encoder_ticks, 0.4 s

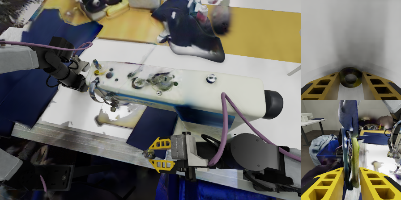R joints 75 85 31 47 -14 -1, 68 10 205, 1 99 -11, 100 -1 -1, 22. L joints -11 113 69 -40 0 7, 360 337 13, 11 -3 -99, -30 -95 -1, 31. Camera 56 4 563, 39 4 -92, 0 -100 -4
2907,3010,2401,2586,1886,2039,22,1924,3331,2837,1589,2053,2122,31

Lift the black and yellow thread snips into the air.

2902,3014,2415,2614,1887,2042,11,1927,3332,2851,1613,2059,2118,25
